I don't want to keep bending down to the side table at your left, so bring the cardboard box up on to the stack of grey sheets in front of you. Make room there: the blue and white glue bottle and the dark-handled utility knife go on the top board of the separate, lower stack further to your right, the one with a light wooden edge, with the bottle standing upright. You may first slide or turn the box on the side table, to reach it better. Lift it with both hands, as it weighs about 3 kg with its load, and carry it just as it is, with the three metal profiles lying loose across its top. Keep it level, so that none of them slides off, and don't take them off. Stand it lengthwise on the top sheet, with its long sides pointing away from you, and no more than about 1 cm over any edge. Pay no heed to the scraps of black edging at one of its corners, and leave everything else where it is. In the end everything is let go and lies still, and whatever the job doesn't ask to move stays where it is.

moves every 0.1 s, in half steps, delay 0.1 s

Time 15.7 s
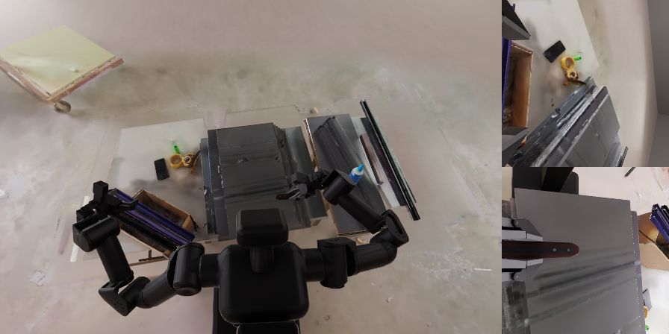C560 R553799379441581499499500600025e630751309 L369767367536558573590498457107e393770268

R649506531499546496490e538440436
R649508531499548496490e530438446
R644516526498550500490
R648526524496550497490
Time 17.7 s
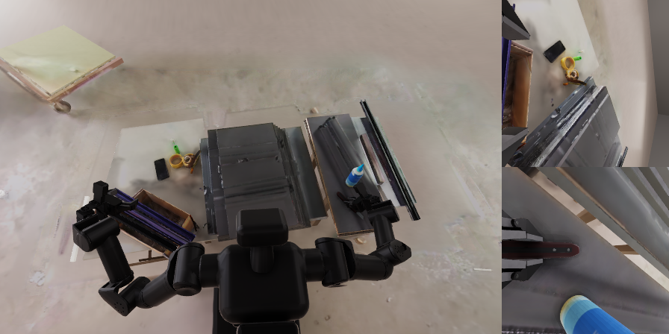C560 R637849392465582546580500560025e627764296 L369767367536558573590498457107e393770268

hold
hold
R502500502500500500531 L502498500494498499500
R502500502500500500531 L502496498488496498500
R496482497500500500525 L504492499480494500500
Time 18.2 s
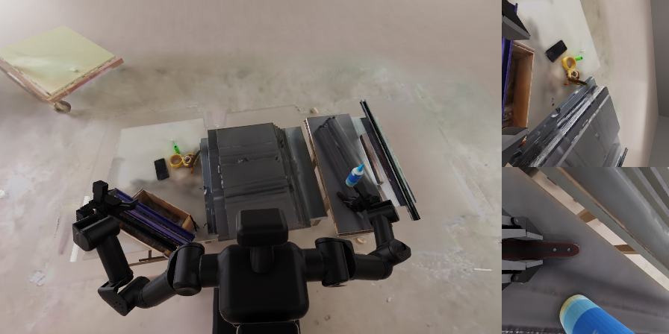C560 R637849392465582546580500560047e627763295 L369767367535560571591495459107e391768269

R495464493500500500507 L506492499476490500500
R495430485 L508490499476492500500
R488406476 L506492499474492499500
R466390472500496498500 L506492499474492499500
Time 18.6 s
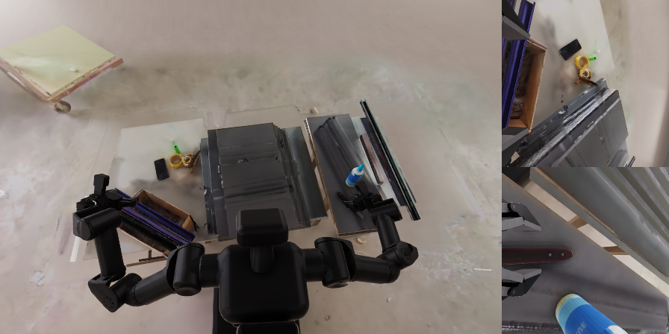C560 R635839390465581546580501560054e631757291 L370766366532570563593488466107e386760271

R447390466498494498500 L506492501474492499500
R424412470502484502500e512466453 L502496498474490497500
R409432478505476505500e500498464 L500496498474490497500
R397446486507478507500 L497502495474492499500e468386496
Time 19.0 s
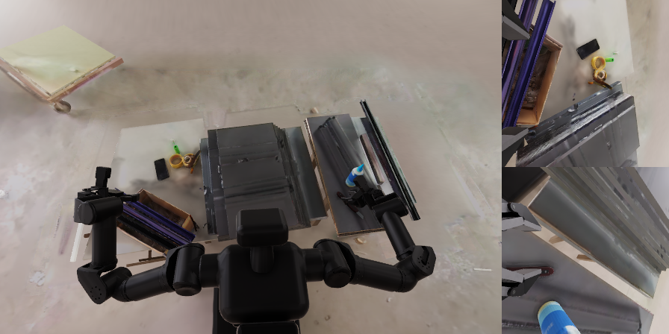C560 R622818386460580545575501566054e637745282 L371765366530580551595480476107e380747275

R394446493507478507500 L491508492473488501500e473372493
R390452492506478509500 L484516485469486501500e481380505
R390452492507480507500 L486524485465488500500e488394524
R388456490507480507500 L484534485471484501494e494428521
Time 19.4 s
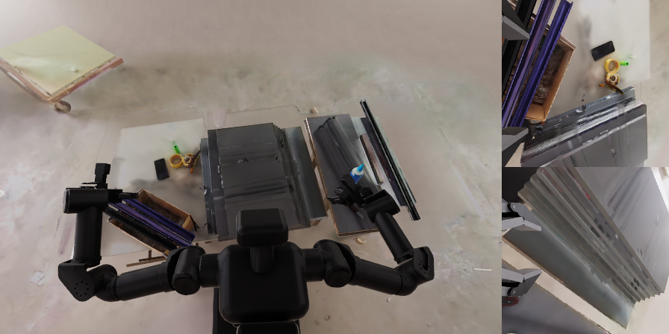C560 R600808384449575541564502577054e637746279 L369766365528587541596476486107e376730275

R386456490507478507500 L484540485481478503494
R387464486507476507500e498510520 L481540482489474504488
R385468484509476508500e496512524 L478534484493474507491
R382474481506480509500 L478528486497472506487
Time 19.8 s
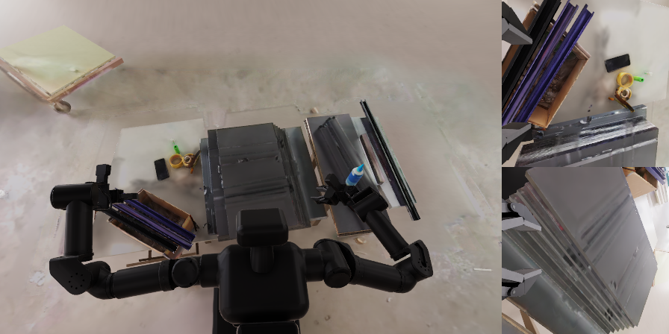C560 R574800380438569536550501587054e637746283 L366773362518592535598479505095e375722275

R382478477503480507500 L478526488499472506491
R385486473501478504500 L474528485501472506487
R385490471501478504500 L477530484499474506491
R384494469499480506494 L475538479497474506486
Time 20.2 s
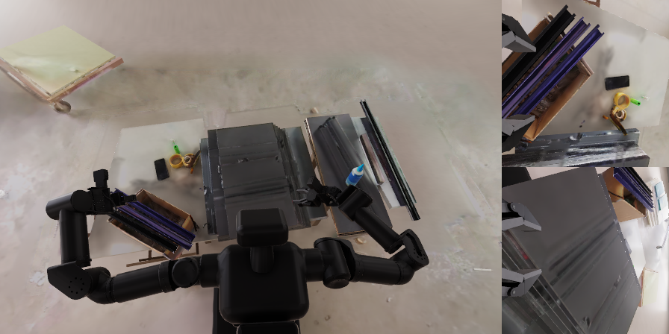C560 R553798375431567528539502592054e635748290 L362777361508592538596483522082e376723272

R382494469501480506494e459578546 L475540481499474506490e504492464
R380498468503480507493 L475542479499474506486e506490465
R378500464501480508500 L474546473495474507491
R381504460501480508495 L474546475497474508487
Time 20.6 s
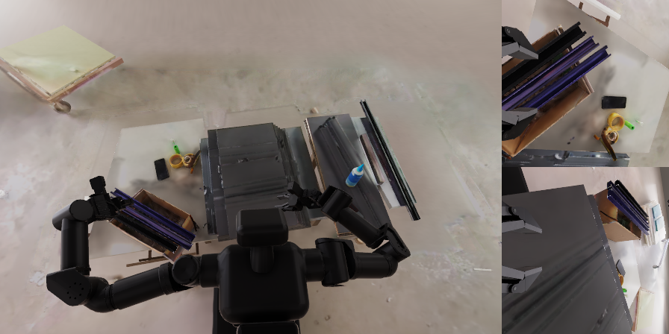C560 R526799367425564516524505597046e626762300 L356785358494592538590488543064e377723265

R381504460501480508500 L474546477497474508491
R383506461499482506495 L474548475497474506487
R383506461499482506500 L476548477499474506491
R383508461499480508500 L476546477499474506486
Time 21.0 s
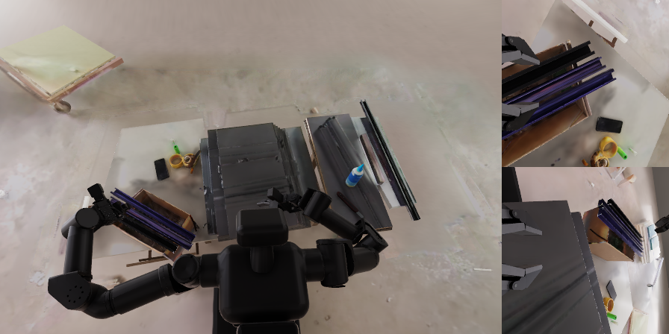C560 R505801360421561507513506599042e615773308 L351792355483592536581492558051e378723261

R385510461499480506500 L478546478497474506490
R387510460499482506495e413542533 L476546477497474506487
R385508459499482506495e410538529 L476546477499474506491
R384512457499480506494 L476546477499474506487
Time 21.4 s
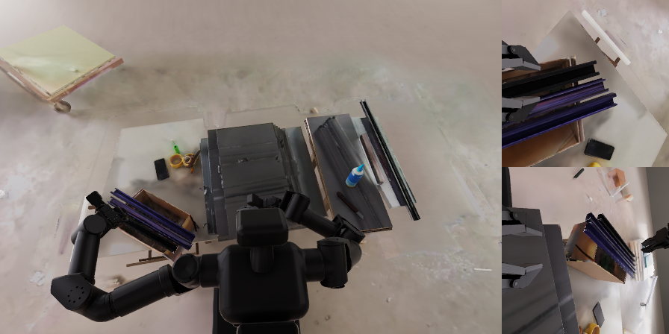C560 R479803350418557494498507600037e596782317 L344802351470590531567496574034e378724259

R385512459499480506500 L478546478497474506490
R393512461499482506500 L477546480497474506486
R401510464499484504500 L479546482499476506491
R429508475500488502500 L484538485499482504491
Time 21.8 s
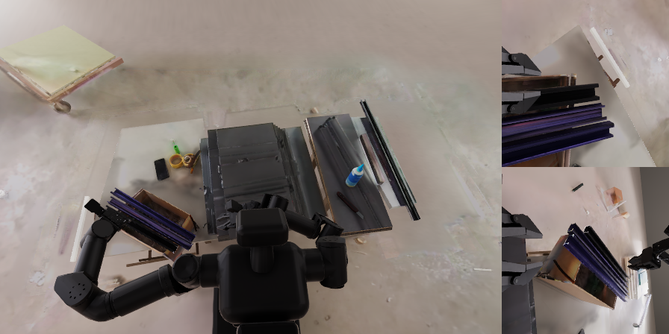C560 R457806343417553484485507599033e581785322 L338810347460589524551499586018e378725259

R454504486500492502500 L490530488497486504494
R480504496 L495516495498492502500
R494500499 L500508498
hold
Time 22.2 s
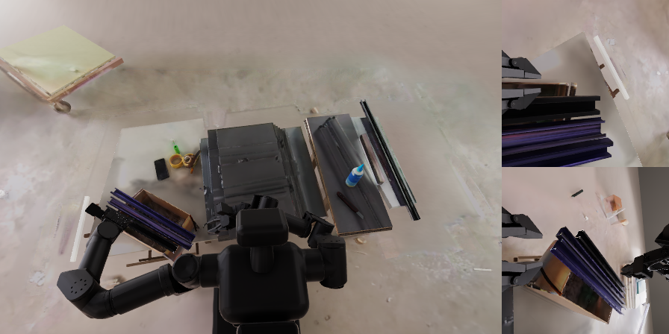C560 R451806340417553481482507598033e574785324 L337814346458588521546501589013e378726261

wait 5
L496512501
L491524505
L489532506
L487534506
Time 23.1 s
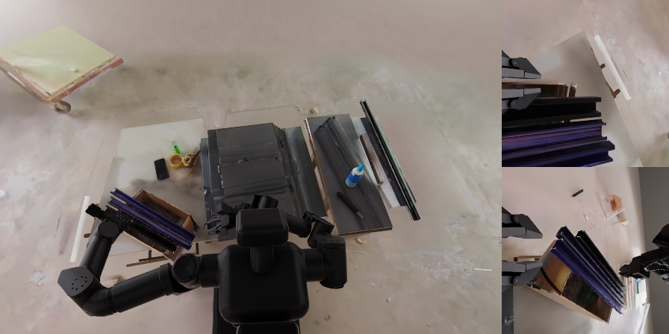C560 R451806341417553481482507598033e574785324 L335818347458588521545501589013e377726263

L487530504
L487524504
L489522506
L489524506
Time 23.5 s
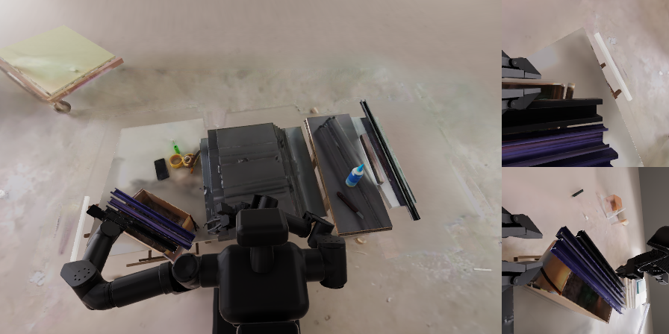C560 R451806341417553481482507598033e574785324 L333823347458588521546501589013e376727267

L489524504
L489524504
L489524504
L489524504
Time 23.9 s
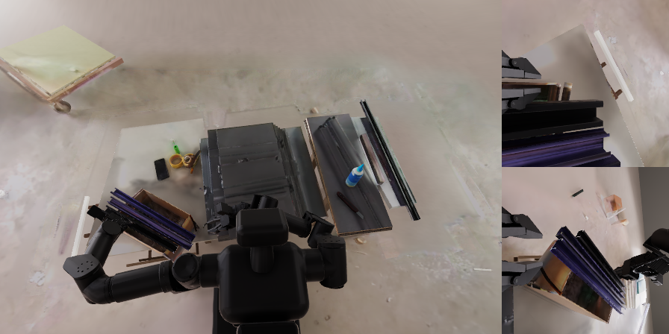C560 R451806341417553481482507598033e574785324 L331828349458588521545501589013e376728272

L489522504500500500495
L491520505500500500495
L495512503
L500504500
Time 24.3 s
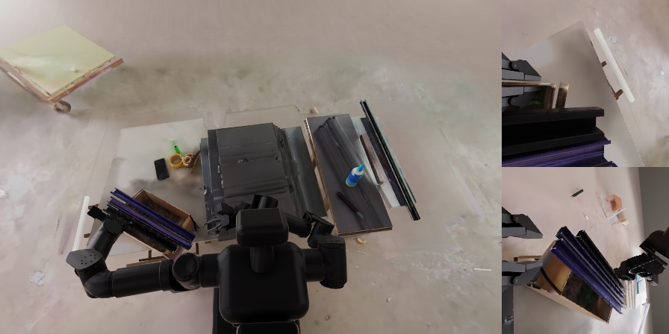C560 R451806341417553481482507598033e574785324 L329832349458588521545501589007e376728276

L500500500500500500493
L500500500500500500493
hold
hold
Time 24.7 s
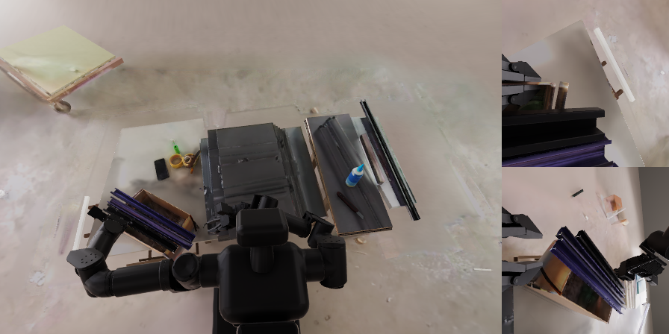C560 R451806341417553481482507598033e574785324 L329832350458588521546501589004e376728276

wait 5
L500498500
L500494500
L500490500500500502496
L502488500
L497486508504502503496
L490484512506502503496
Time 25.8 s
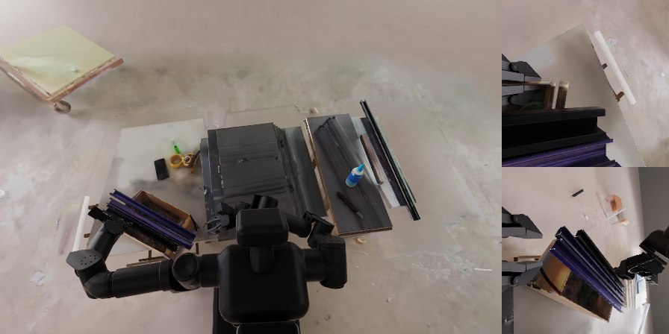C560 R451806341417553481482507598033e574785324 L329832348458589519545502589005e376728275

L478484518506504503496
L468482523506504503496
L463480524505502505496
L463482526505504505496
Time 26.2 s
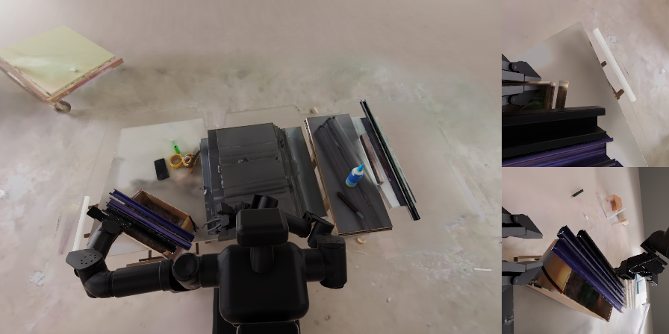C560 R451806341417553481482507598033e574785324 L327832349459589521548502588005e376728277

L458482529505504505496
L456482529505502507496
L457482527505502507496
L461484527503504505496
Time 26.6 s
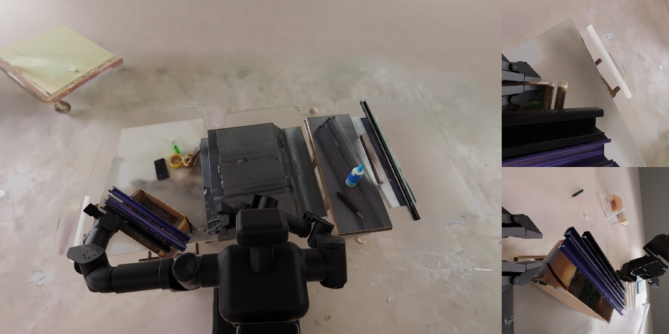C560 R451806341417553481482507598033e574785324 L323831352459588523551501586004e376729281

L461484527503504505496
L462484530503504505496
L462486530503504505496
L466486532503506505497
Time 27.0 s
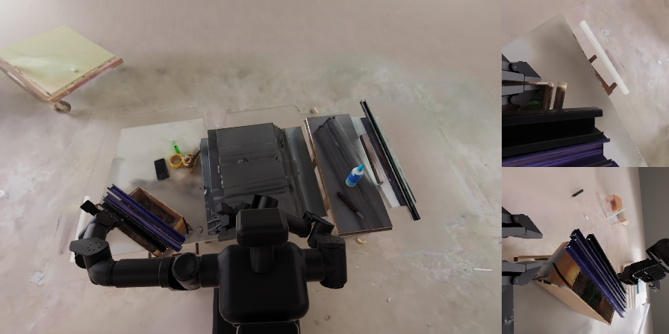C560 R451806341417553481482507598033e574785324 L318831356461589524554501584004e376729286

L471486536505506505497
L475486538503508505497
L477486537503508505497
L485488538503508505497
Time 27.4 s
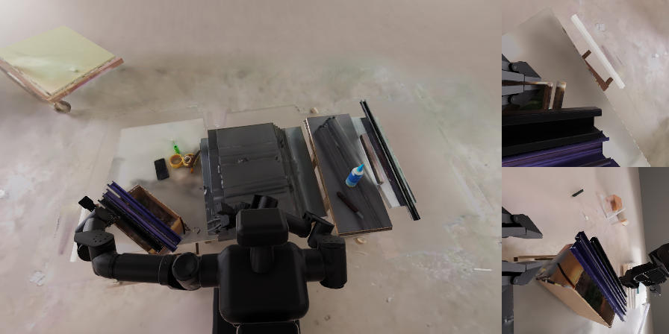C560 R451806341417553481482507598033e574785324 L315831361462588527559501581004e377730293

L489488539503508505497
L493488539503508505497
L493488539504508503497
L499490538504508503497
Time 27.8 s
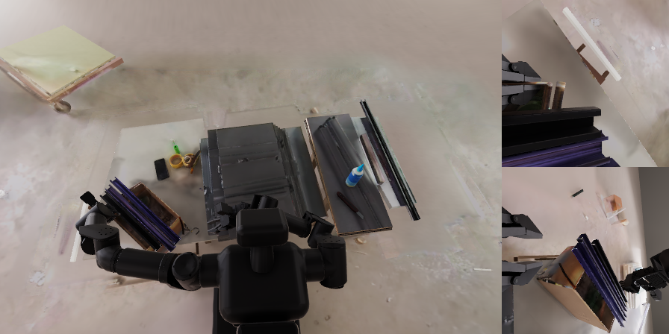C560 R451806341417553481482507598033e574785324 L315831368463588530564501577004e378731299

L504490537504510503497
L507490538504510503497
L509492538502510502497
L514492537502510500497
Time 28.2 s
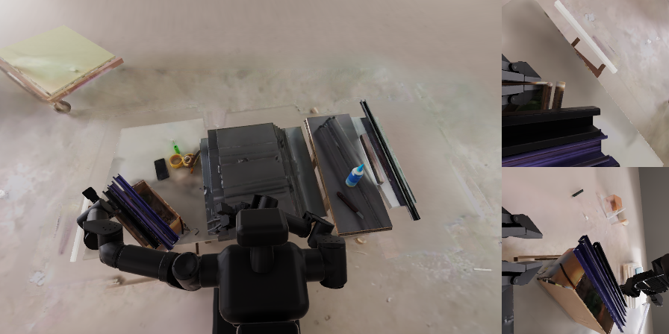C560 R451806341417553481482507598033e574785324 L315830373463587532568502573004e380732303

L520494536502510500496
L522496536502510498497
L526496539502512498496
L529496540502512498496
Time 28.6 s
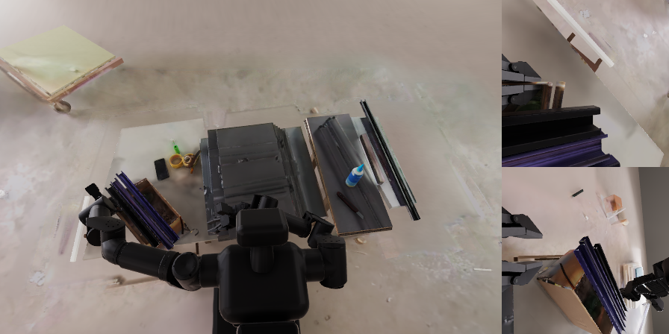C560 R451806341417553481482507598033e574785324 L318830378464587534572503569004e381732305

L530496536502512498496
L532496536502512498496
L534498539503512496496
L536498539503512496496
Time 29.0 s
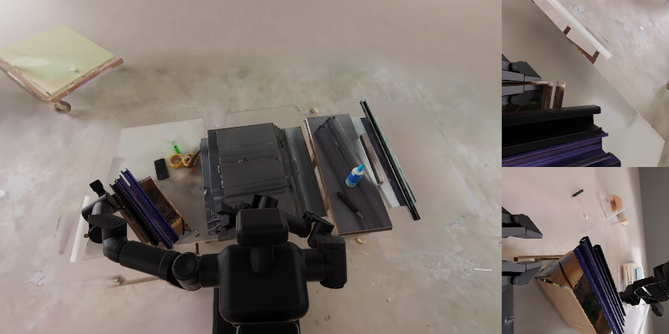C560 R451806341417553481482507598033e574785324 L320829381466587536576503565005e381732307

L534498539502512498496
L532496536502512498496
L534496537503512496496
L536496537501512496496
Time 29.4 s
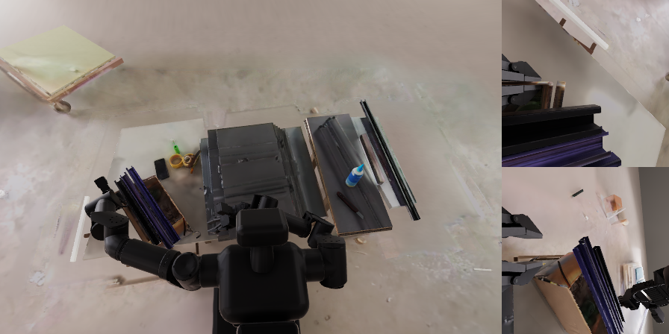C560 R451806341417553481482507598033e574785324 L325829386468587538580503560005e382733310

L536498537501512496496
L534496537502512498496
L533496532502510498496
L526496525502508498496
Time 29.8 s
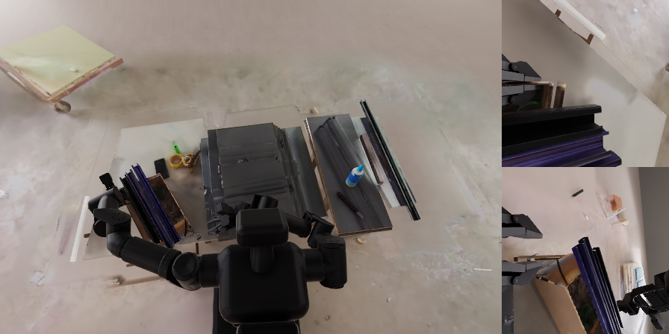C560 R451806341417553481482507598033e574785324 L329829391471587540583503555005e383733312

L526498525502508498496
L528498527503510496496
L532498528501510496496
L528498525500508498496
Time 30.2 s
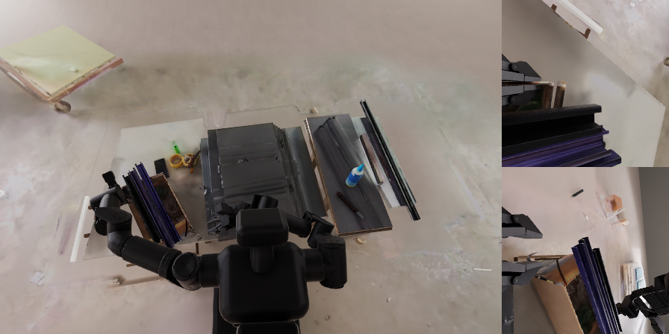C560 R451806341417553481482507598033e574785324 L331829393473587541585502552005e384733313

L524496523500508498496
L525496521500508498496
L523498520502506498496
L523498518502506498496
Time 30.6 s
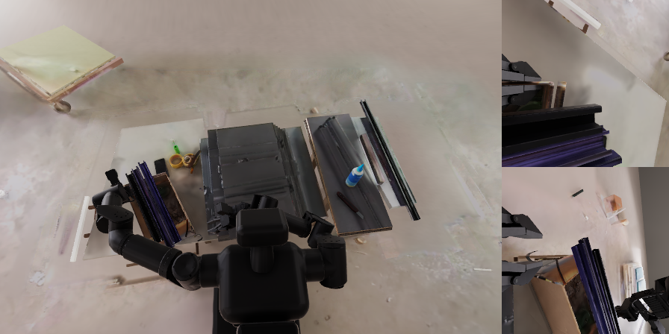C560 R451806341417553481482507598033e574785324 L334829396474587542587503549005e385733314

L523498518501506496496
L521498518501506496496
L521498518502506498496
L522498516502506498496
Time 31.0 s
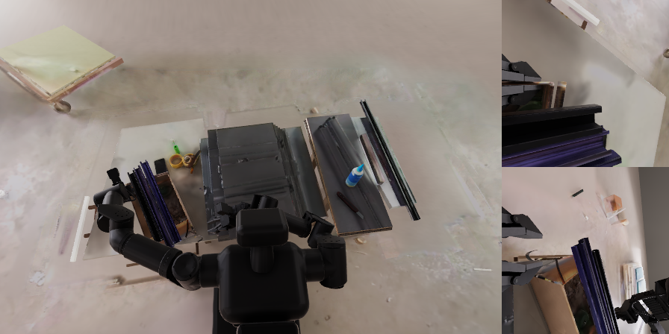C560 R451806341417553481482507598033e574785324 L336829397475587542588502548005e385733315

L522498514500506498496
L522498516501506496496
L523498516501508496496
L522498516500506498496
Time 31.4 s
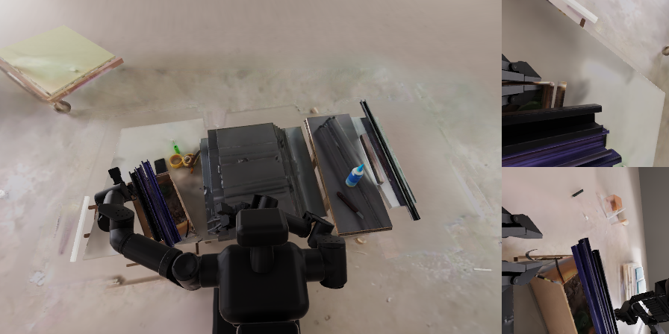C560 R451806341417553481482507598033e574785324 L337829399476587543589502546005e385733315

L518498513
L522498516500506498496
L523498516501508496496
L523498516501506496496
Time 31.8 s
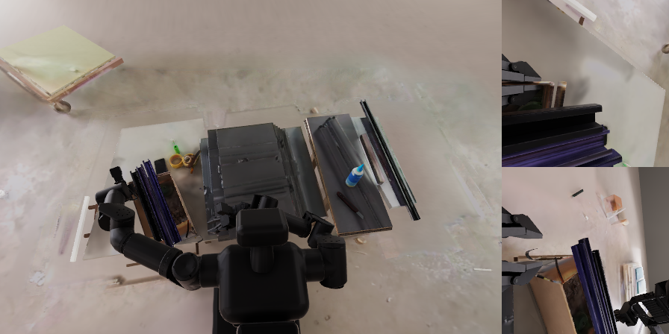C560 R451806341417553481482507598033e574785324 L338829400477587543590502544005e386733316

L518498511
L514498511
L514498511
L515498509
L513498508
L513498508
L513498508
L513498508
L518496513502506498496
L521496518502508498496
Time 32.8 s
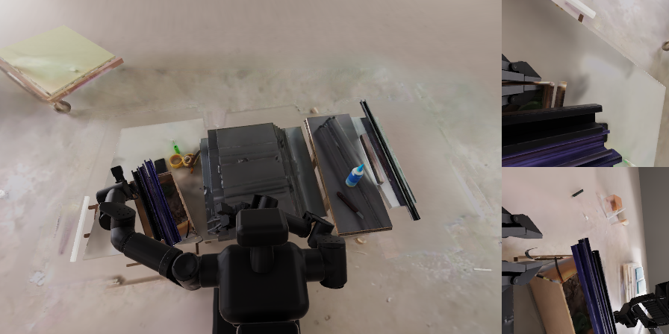C560 R451806341417553481482507598033e574785324 L339829400477587543590503543005e386733317

L530494528502510498496
L532492534500512498496
L541492542501516496496
L545494545502516498496
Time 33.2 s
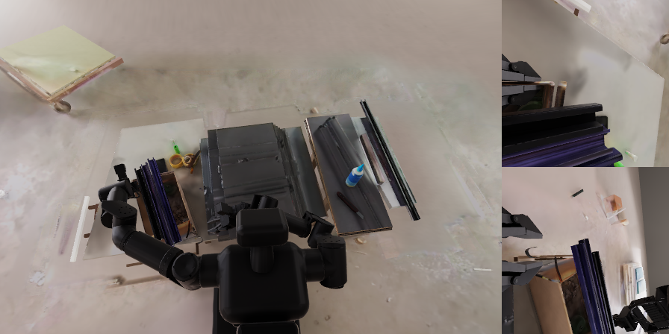C560 R451806341417553481482507598033e574785324 L343829405480587545593502537005e387733319

Re506492511 L548496539502516498496
Re506490513 L549494533502516498496
R502502502 L554494526500516498496
R502502500 L559496521500516498496
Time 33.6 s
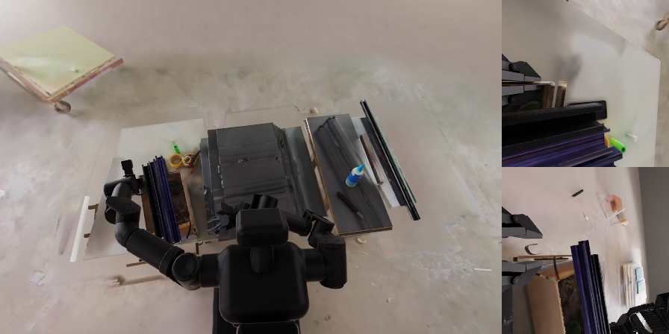C560 R451806341417553481481507598033e574784325 L351828410484587547596503528005e388732321

R494506497 L559496513501514496496
R487512496 L557496502501512496496
R477516492 L552496491500508498496
R469516490 L555496487502508498496
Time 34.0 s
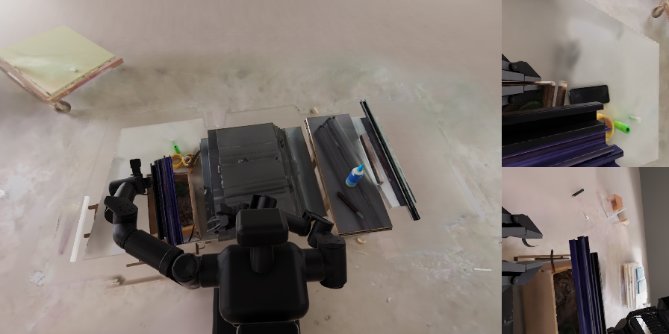C560 R449808340417553481482507598033e573785325 L360829410487587547598503522005e387730318

R468518488 L554496483501508496496
R470518488e480496511 L551496479501506496496
R470518488e482494511 L547500478499506496496
R471518491 L543504477499506496496
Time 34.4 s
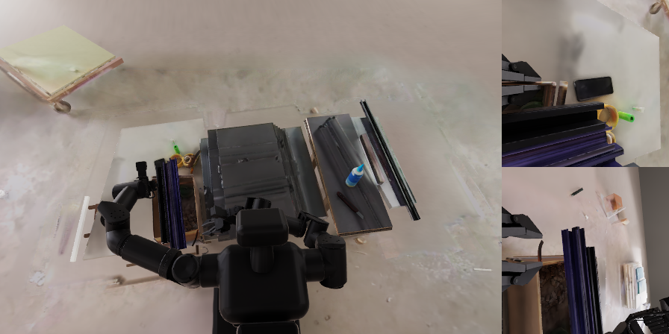C560 R444811339417553481482507598033e569785325 L367828406488587548598503519005e384729313

R469518490 L533506484497504495496
R469518490 L528510489497504495496
R475514491 L521512494494504497496
R481510493 L521514496495504495496
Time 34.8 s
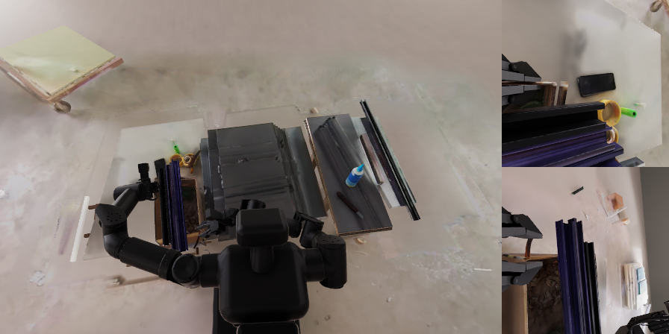C560 R438816337417553481481507598033e564785326 L369828404488587548598503519005e382728311

R491504496e496492511 L521512496495504495496
R497500495e500492512 L521512496496504497496
L521512496496506497496
L521512496496506497496
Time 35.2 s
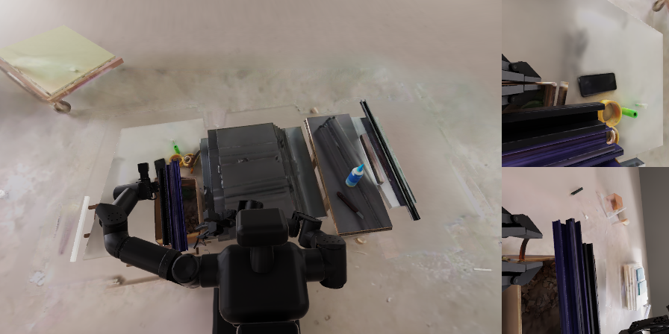C560 R436816336417553480481507598033e563784326 L369828404489587548598502519004e383728311

L521512496496504497496
L521512496496504497496
L521512496496506497496
L521512496496506497496
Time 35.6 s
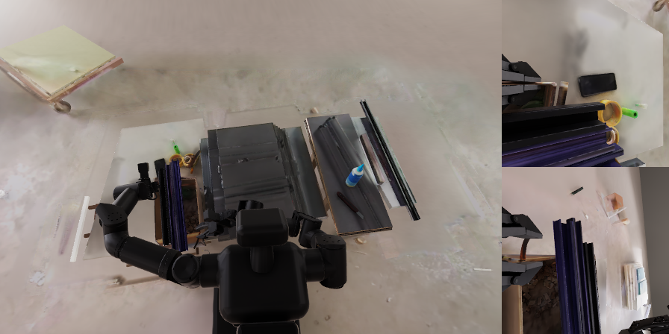C560 R437816337417553481482507598033e563784326 L369828404489587548598502519004e383728311

L521512496496504497496
R500500502500498500500 L522512492496504497496
L524512488496506497496
R501502504 L527512485496506497496
